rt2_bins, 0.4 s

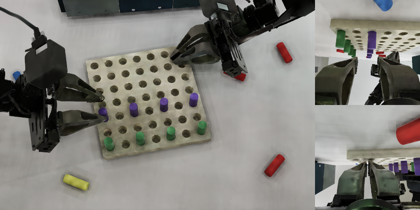R 401 -31 28, -17 82 -55, -98 -18 3, 2. L 285 101 68, 12 -81 -58, 98 19 -6, 30. Camera -1 5 702, 42 0 -91, 0 -100 0

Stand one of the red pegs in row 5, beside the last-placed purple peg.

0 130 129 132 130 127 127 252 115 120 124 127 121 128 255
